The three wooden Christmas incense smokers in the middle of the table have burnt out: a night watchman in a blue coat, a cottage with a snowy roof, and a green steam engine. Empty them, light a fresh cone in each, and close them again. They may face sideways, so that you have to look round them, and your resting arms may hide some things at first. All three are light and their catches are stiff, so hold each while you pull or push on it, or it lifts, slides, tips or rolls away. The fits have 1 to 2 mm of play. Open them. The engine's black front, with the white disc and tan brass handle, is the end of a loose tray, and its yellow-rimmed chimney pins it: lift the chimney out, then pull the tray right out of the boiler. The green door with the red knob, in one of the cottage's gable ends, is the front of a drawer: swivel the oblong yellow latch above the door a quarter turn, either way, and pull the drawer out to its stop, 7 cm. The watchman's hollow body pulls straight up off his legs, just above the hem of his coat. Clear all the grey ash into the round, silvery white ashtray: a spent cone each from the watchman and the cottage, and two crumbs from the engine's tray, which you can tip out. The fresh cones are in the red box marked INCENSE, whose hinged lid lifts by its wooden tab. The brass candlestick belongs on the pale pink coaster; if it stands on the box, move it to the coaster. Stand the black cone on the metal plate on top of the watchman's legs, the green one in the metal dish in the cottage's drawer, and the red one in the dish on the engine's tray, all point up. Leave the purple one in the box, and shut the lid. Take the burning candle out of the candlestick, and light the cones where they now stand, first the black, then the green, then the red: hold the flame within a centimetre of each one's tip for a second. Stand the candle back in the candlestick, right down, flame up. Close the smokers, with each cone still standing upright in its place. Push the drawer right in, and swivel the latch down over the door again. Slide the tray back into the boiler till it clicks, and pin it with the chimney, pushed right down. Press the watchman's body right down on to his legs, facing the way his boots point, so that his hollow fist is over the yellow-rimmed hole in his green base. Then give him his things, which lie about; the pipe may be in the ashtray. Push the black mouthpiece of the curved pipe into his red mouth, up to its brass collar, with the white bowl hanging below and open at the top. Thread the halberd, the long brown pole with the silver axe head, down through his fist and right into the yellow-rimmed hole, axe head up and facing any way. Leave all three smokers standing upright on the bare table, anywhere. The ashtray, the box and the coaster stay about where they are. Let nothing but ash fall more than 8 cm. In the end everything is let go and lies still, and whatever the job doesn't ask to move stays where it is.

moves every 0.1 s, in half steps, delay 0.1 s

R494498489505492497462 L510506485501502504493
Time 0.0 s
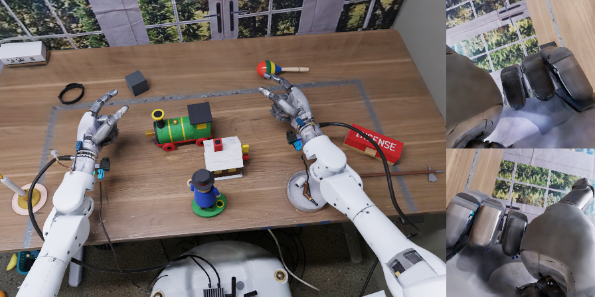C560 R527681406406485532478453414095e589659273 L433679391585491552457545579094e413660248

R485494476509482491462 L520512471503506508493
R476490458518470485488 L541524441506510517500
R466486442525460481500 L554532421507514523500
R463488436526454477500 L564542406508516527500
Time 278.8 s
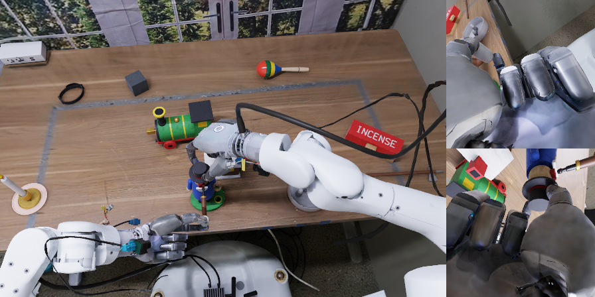C560 R487674339478597490548503412028e609638285 L487689312600498505502599486026e397650224

Le483482504
L501502496
L503498496
L502496498
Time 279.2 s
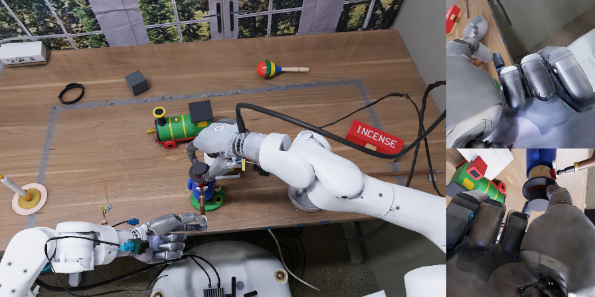C560 R487674339478597490548503412028e609638285 L487690312600498505503599485026e396648225

L502498498
R502500500
R502500500
R500502500 L502496498
L502496498
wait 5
L501500504
L500500512
L497500518e482484526
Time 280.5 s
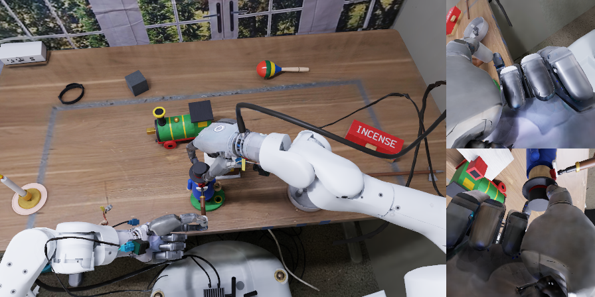C560 R487674339478597490548503412028e609638285 L487689312600498505503599486026e395648225

L497502520e478480529
L497502520
L499502520
L499500520
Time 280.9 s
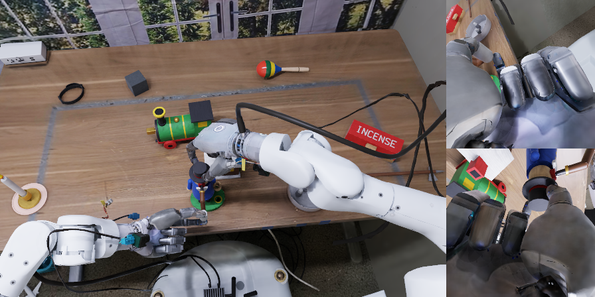C560 R487674339478597490548503412028e609638285 L487689316600498505503599486026e393646229

L499500520e490490525
R500500498 L498500516e491490521
L499500510
L499502508
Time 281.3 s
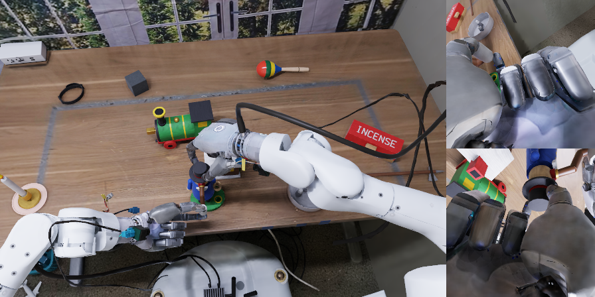C560 R487674339478597490548503412028e609638285 L486689319600498505503599486026e392645232

L499502510
L499500510
L497500508
R499500496 L497500508
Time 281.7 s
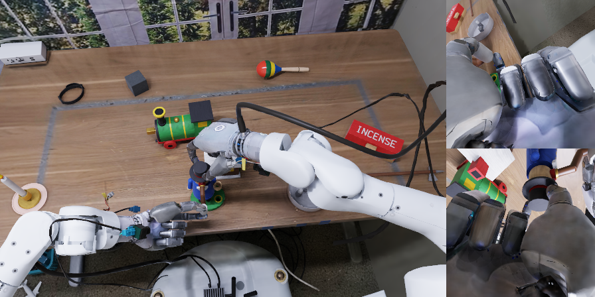C560 R487674340478597491548503412028e609638285 L487689319600497504503599485025e392645233

R499502496 L497502508
R499504496 L497502508
R499504496 L497500510
R499504496 L497500510
R499504496 L497500510
R499504496 L500500500500500500490
R499504496
R499502496
R499502496
R499504496
R499504496
R499504496
R499504496
R499504496
R499504496
R499504496
R501504496
R501498496498500500531 L500500502500500500514
R499494496498500500531 L500500502500500500514
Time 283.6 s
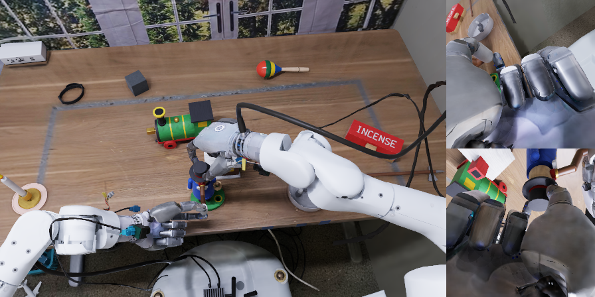C560 R487674340478597491548503412029e609638285 L487689319600497504503599485025e392645234

R498494498500500500524 L500500502500500500512
R497490506
R512482514 L484502500
R527472522 L468502497
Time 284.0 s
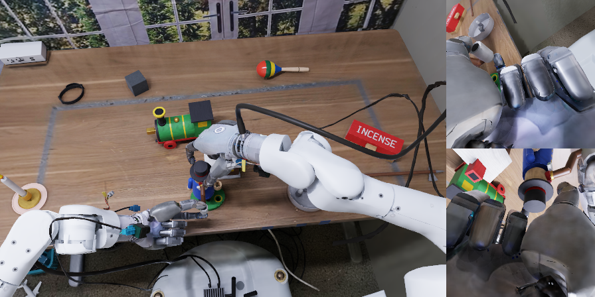C560 R488674338478597489549501413054e611636285 L486689320600497504504599486035e391643232

R554466532 L445506492500496498500e472460472
R572466535504504501500 L434510484501492494500e468452455
R600480533505508497500 L422522466500480486500
R615490527505510497500 L420528452500468476500
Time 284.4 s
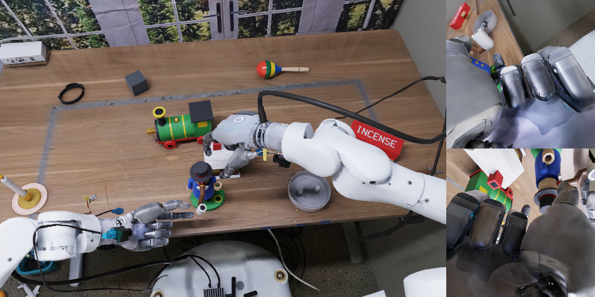C560 R499671342478597489547500412054e618627281 L476688319599492509509599489035e388638226

R624498522505512495500 L430534441498468473500
R626502523505512495500e534452406 L439532445498470475500
R629502519505510495500e514552381 L457522461498478484500
R650506522503514494500e507578368 L470518471498486490500
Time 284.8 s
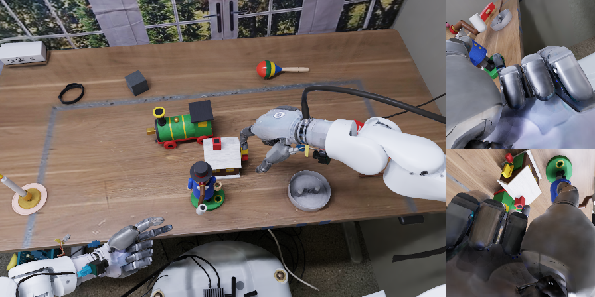C560 R520671345480598492543501410055e627610268 L463693311593475528527596494035e391635205

R663508530503518492500 L486508486499494494500
R644502527503516494500 L495506493
R634500524503514496500
R634500524505514495500
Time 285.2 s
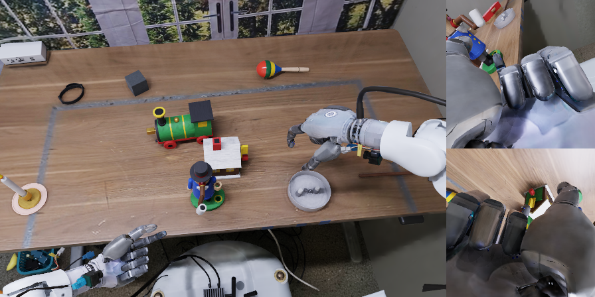C560 R549673348483598493536500407055e628620248 L460694309591472532531595495035e393635200

R634502524505514495500
R632502524503512494500
R634506524503514494500
R632510522503516494500
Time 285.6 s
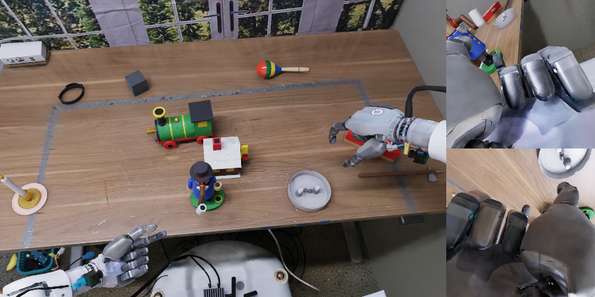C560 R574675351486599495529500404055e627621241 L460694309591472532531595495035e393634200

R631522519503516494500
R627530519503516494500
R623542516503518494500
R617550517505518493500e493520505
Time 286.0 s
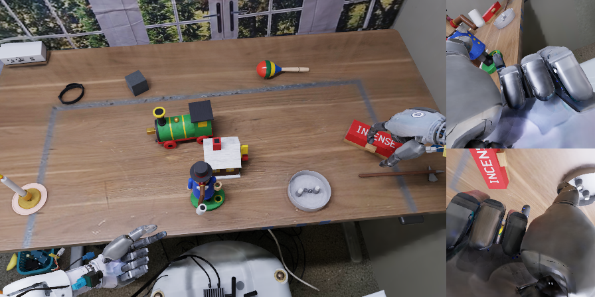C560 R599681353490599497519499402055e627621240 L460694309591472532531595495035e393634200

R611558514503518492500e493524509
R605562515503518494500
R605562515503520494500
R605564513503520492500
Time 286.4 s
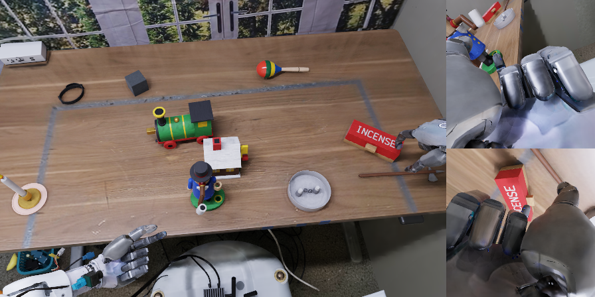C560 R625696355496600500505500400055e626625242 L460694309591472532531595495035e393634200

R593554514503516494500
R579548512503514496500
R557532512503510496500
R539522508503506496500
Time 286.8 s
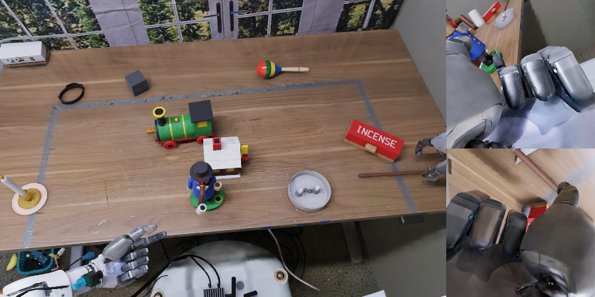C560 R641707356500600501495501400055e625626247 L460694309591472532531595495035e393634200

R519504511
R507498507
R501494508
R501494508
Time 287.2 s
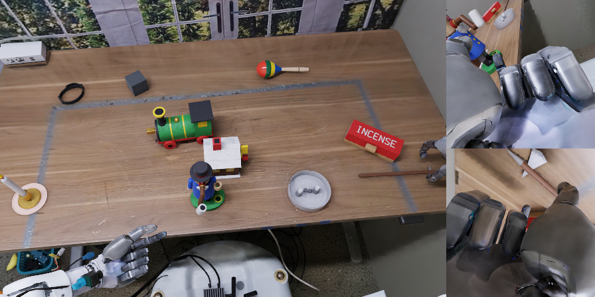C560 R643708357501600502494502400055e625627248 L460694309591472532531595495035e393634200

R501494506
R501494506
R501494506
R501494506
R501494506
R501494506
R501496504
R501496504
R502498502
R500498502
hold
R500510502500500500475
R500524500500500502475
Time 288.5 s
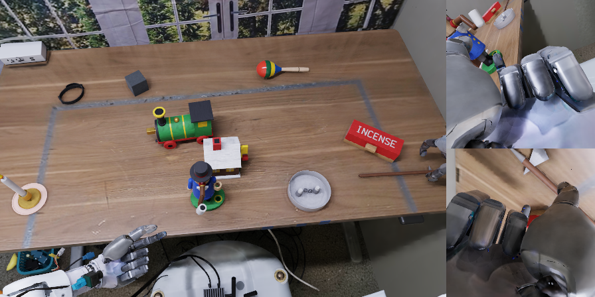C560 R643708358501600503494503400041e625627249 L460694309591472532531595495035e393634200

R498536500500500502491
R498538500
R498532502
R498528500
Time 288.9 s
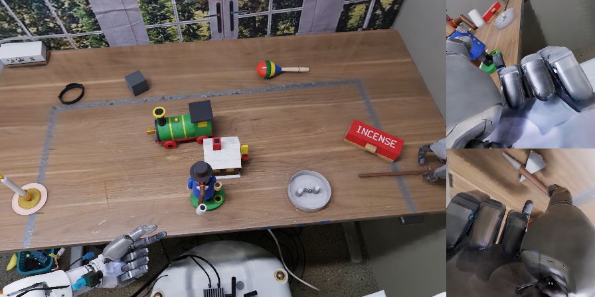C560 R643714357500600503495503400030e624629251 L460694309591472532531595495035e393634200

R498514502
R500506500
hold
hold
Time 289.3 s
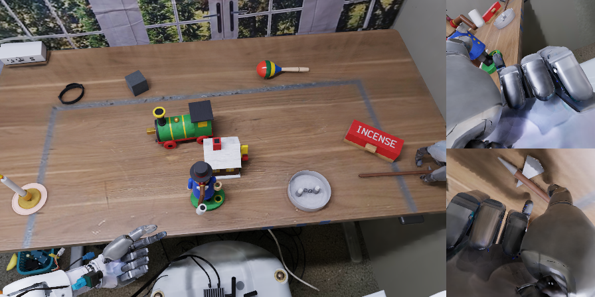C560 R643716357500600502494502400030e624630252 L460694309591472532531595495035e393634200

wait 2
R500500500500502500500
R500502500
R498504498
R500506498
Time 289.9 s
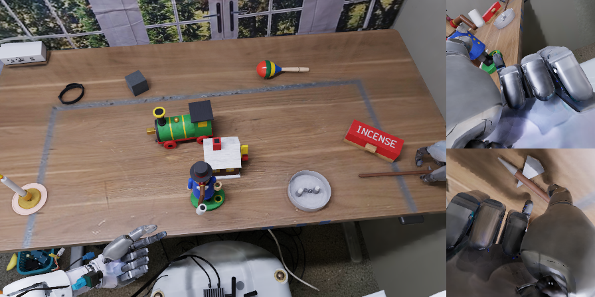C560 R643717358500600503494503400030e624630252 L460694309591472532531595495035e393634200

R500506498
R500508498
R500506500
R498506500
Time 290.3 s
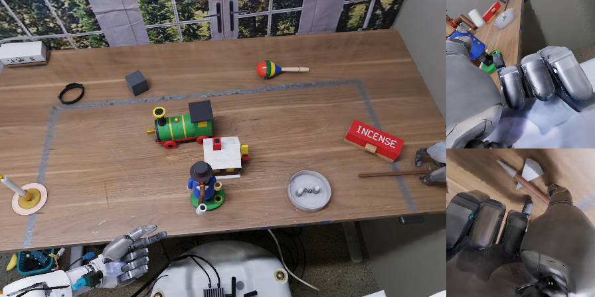C560 R643718357500600502494502400030e623630252 L460694309591472532531595495035e393634200

R498504500
hold
hold
hold
R502500500500502498469
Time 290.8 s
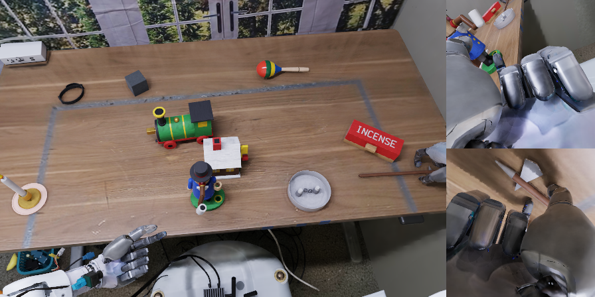C560 R643718357500600502494502400030e623631252 L460694309591472532531595495035e393634200

R502498500500502498469
R500500498
R500502498
hold
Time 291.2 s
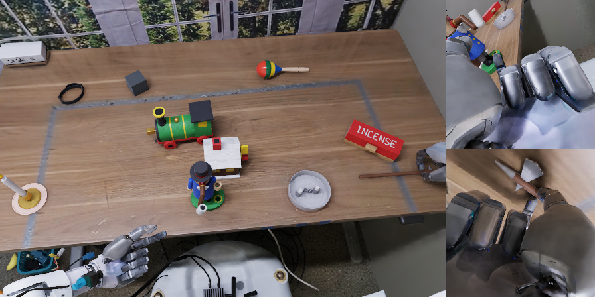C560 R643718358501600503493503400004e623631252 L460694309591472532531595495035e393634200

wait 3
R500502498500500500514
R500504498500500500509
R500504498
hold
hold
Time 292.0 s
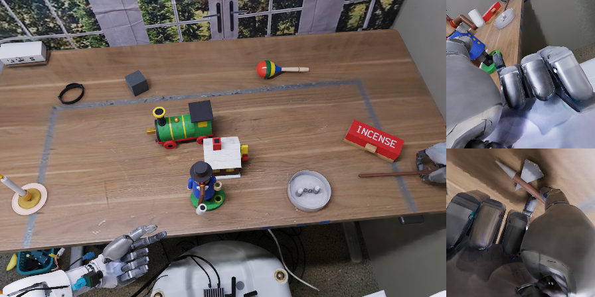C560 R643719357501600503493503400011e623631252 L460694309591472532531595495035e393634200

hold
R500512502
R500516502
R498510500
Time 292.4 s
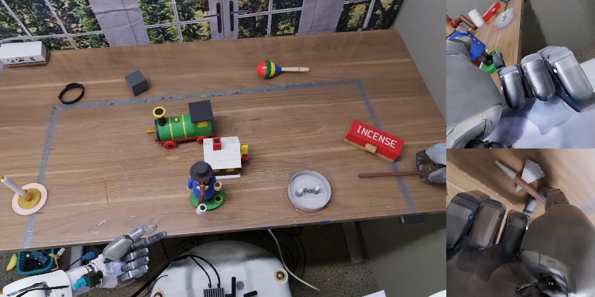C560 R643719358501600503493503400011e623631252 L460694309591472532531595495035e393634200

R499512496e499502504
R498504498
R496514497e499502506
R496510499
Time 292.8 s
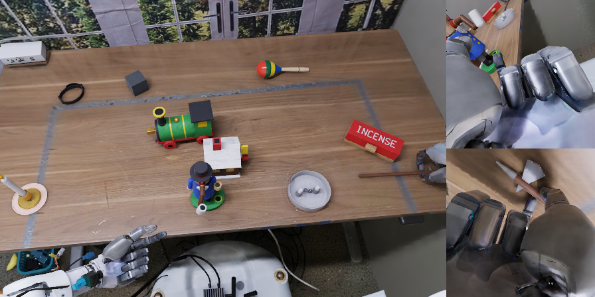C560 R643719358501600503493503400011e623631252 L460694309591472532531595495035e393634200

R496502497
R496496497
R496494497
R500500500
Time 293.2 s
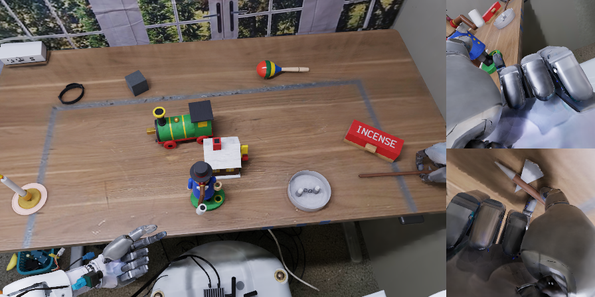C560 R643719358501600503493503400011e623631252 L460694309591472532531595495035e393634200

R500500500
hold
hold
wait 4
R500500500500500500489
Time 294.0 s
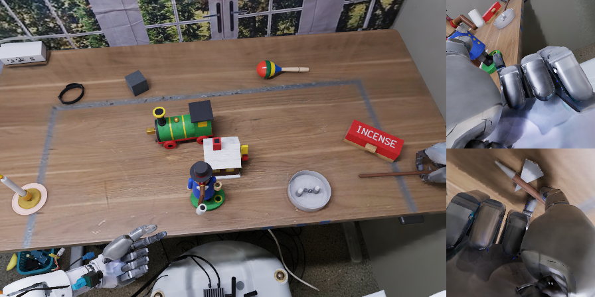C560 R643719358501600503493503400011e623631252 L460694309591472532531595495035e393634200

R500502500500500500489
R500502500500500500495
R500502500500500500495
R500502500500500500495
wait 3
R500486500
R500470500
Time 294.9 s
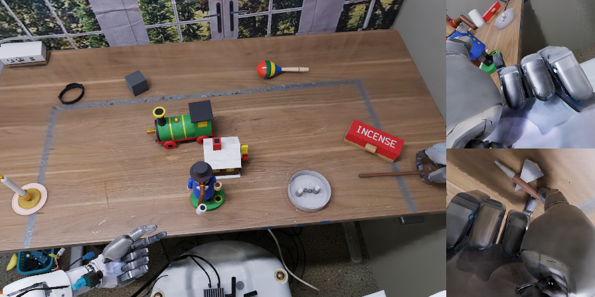C560 R643719357501600502493502400007e623630251 L460694309591472532531595495035e393634200

R498454502
R496446501502498498495
R462444496515486494495
R430444492526476490495
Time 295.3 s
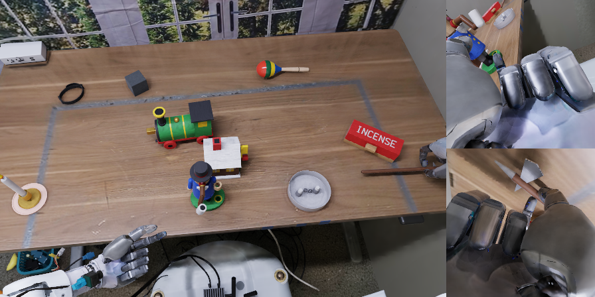C560 R640709358503600507496507400007e624629245 L460694309591472532531595495035e393634200

R404450482530468488495
R391446482535464485495
R385444483537462485495
R383444483537462485495
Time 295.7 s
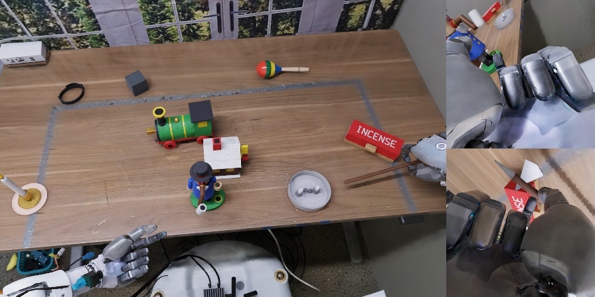C560 R622701355508596528519527405007e622629232 L460694309591472532531595495035e393634200

R385444483537462485495
R384446481537462485495
R384448481537462485495
R382450481534462487495e496490475
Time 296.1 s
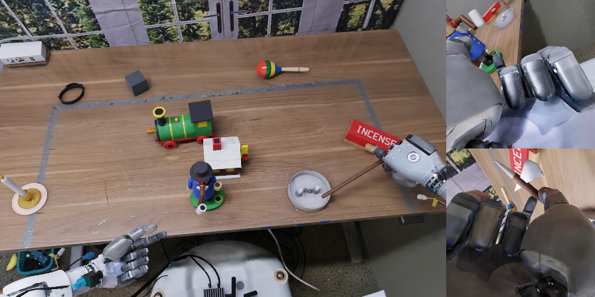C560 R596688352506581558550548428007e619629222 L460694309591472532531595495035e393634200

R382450481534462487495e498490484
R382452481534462487495
R382452481534462487495
R382452481536462487495
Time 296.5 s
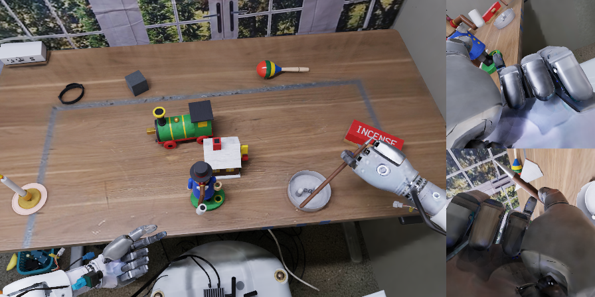C560 R576679349497566575569556454007e618629219 L460694309591472532531595495035e393634200

R382450481536462487495
R381448482536462487495
R383446485537462485495
R383446485537462485495e519496549
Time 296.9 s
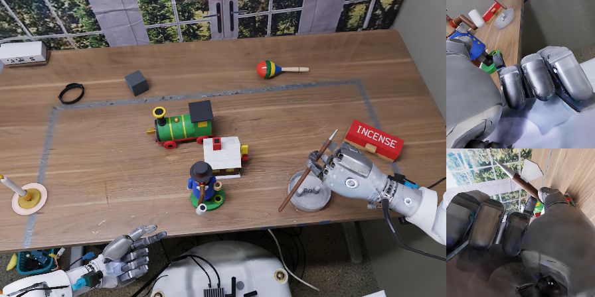C560 R553670345481545587583554490007e619630223 L460694309591472532531595495035e393634200

R381444484536462487495e523492560
R381448482536462487495
R383448483536462487495
R383446483536462487495
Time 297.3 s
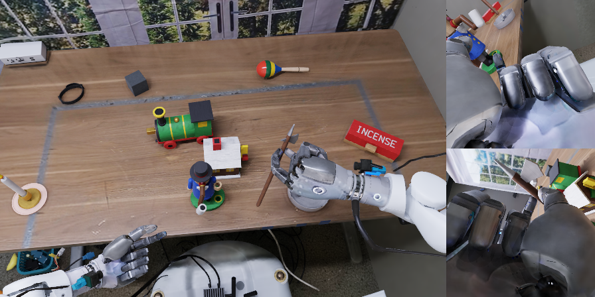C560 R529660342461525589587543526007e623629235 L460694309591472532531595495035e393634200

R383444485537462485495e516482608
R383442485537462485495e514472621
R399450485532466487495
R411458487528470490495
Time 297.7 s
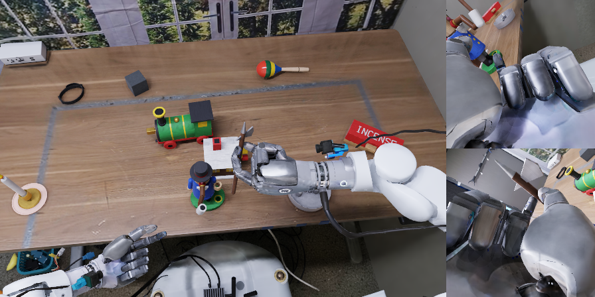C560 R504649339438507578578520559007e624627256 L460694309591472532531595495035e393634200

R436468493521478493495
R454474493515484496495
R478488497506492499495
R492494497
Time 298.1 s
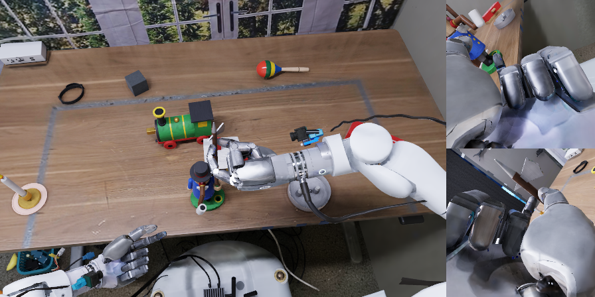C560 R495644338430502572571511569007e623627267 L460694309591472532531595495035e393634200

hold
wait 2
R502504498502500498495
R507512497506500499495
R509516495506500499495
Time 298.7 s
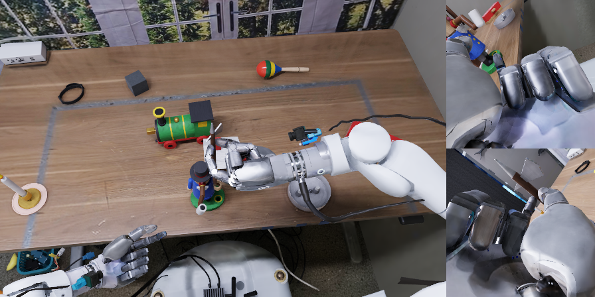C560 R495644338430500571571509570007e622628268 L460694309591472532531595495035e393634200

R508518497504500499495
R506510499
R502504500
hold
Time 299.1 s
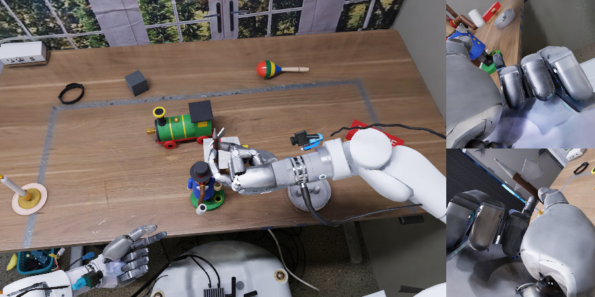C560 R496647337429499571571507570007e623628266 L460694309591472532531595495035e393634200

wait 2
R500506500
R500512500
R500512500
R500512500
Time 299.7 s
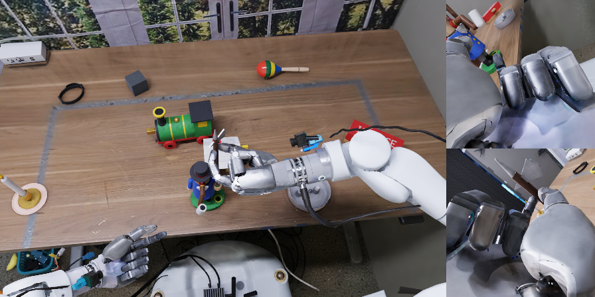C560 R496648337430499571571507570007e623629266 L460694309591472532531595495035e393634200

R500514500
R500512500e503492505
R500512500e503490507
R500514500
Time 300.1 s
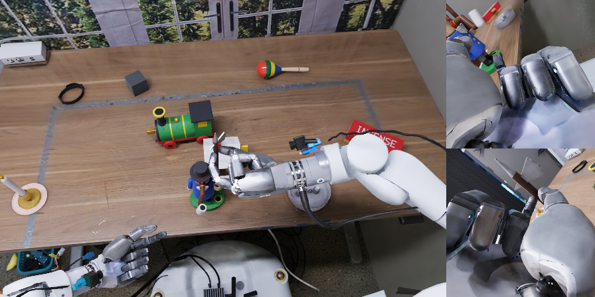C560 R496651337430499571571507570007e622629266 L460694309591472532531595495035e393634200

R500514500
R500506500
hold
hold
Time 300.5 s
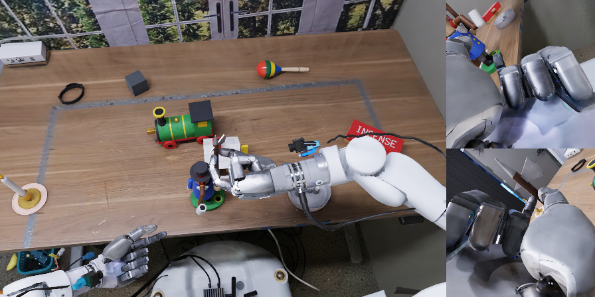C560 R496653337430499571571507570007e622629266 L460694309591472532531595495035e393634200

hold
R500508500
R500520500500496500495
R500530502
R501532504500496500496
R502534502500494500496e495500518
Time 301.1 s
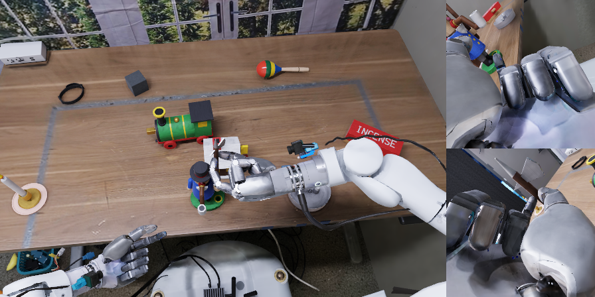C560 R496657337428499569569507572006e621631267 L460694309591472532531595495035e393634200

R500534502500494500496e497496522
R500536502
R500536500500496500496
R500534502500494500496
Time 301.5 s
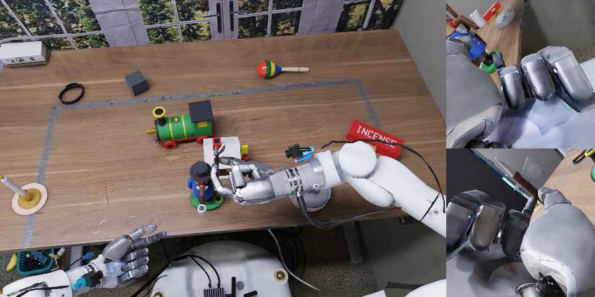C560 R496665337425498566566506575006e619633270 L460694309591472532531595495035e393634200

R501534504500494500496e493500523
R501528504e498492526
R500528502498496498496
R498516500
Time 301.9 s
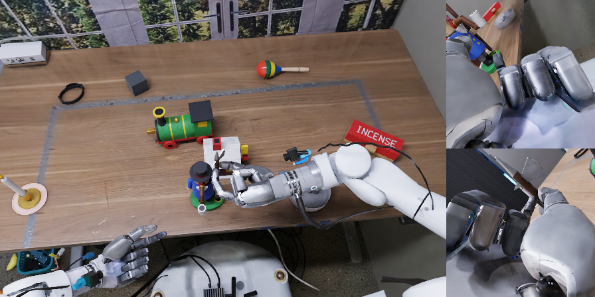C560 R496670337423498564564506577006e618634272 L460694309591472532531595495035e393634200

R500504502
hold
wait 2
R500506498502500500496
R499512496504500501496
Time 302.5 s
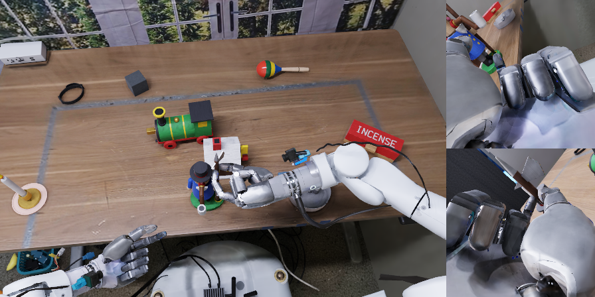C560 R496671337422498563563506578006e617635273 L460694309591472532531595495035e393634200

R499512496
R500512498e502490510
R500514498e502488514
R500514498
